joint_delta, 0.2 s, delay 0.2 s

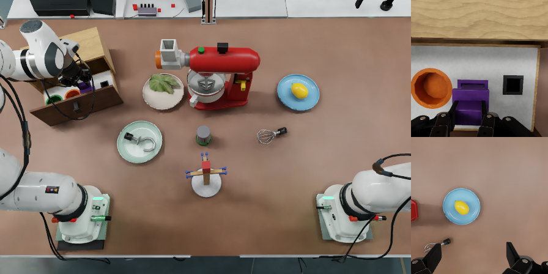R joints -3 1 8 -87 -3 85 6, 543 -491 489, -3 -7 -100, -1 -100 7, 89. L joints -3 9 8 -136 -1 146 -15, 508 578 109, 1 0 -100, 35 -94 0, 35. Camera -106 22 1058, 36 1 -93, 0 -100 -1

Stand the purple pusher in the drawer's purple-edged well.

L502521498498496522503466
